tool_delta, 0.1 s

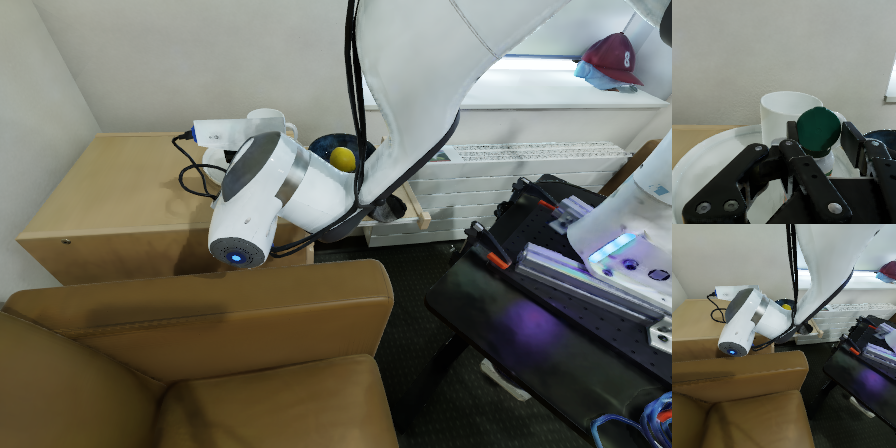R -127 340 568, -7 10 99, 100 -2 7, 38. Camera 509, 5 73 69, 100 -6 0

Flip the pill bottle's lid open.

R502481493503529502490
